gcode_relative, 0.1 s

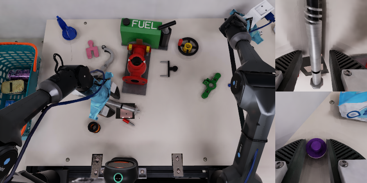R 588 -488 20, 42 -68 -60, -85 -53 1, 31. L 263 77 15, -8 -30 -95, 96 -29 1, 45. Camera 106 -15 709, 28 1 -96, 0 -100 -1

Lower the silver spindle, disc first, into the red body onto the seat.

T1 G91 G1 X0.0 Y0.0 Z0.0 A0.0 B0.0 C0.0 S0.0
T2 G91 G1 X0.0 Y0.0 Z0.0 A0.0 B0.0 C0.0 S44.7
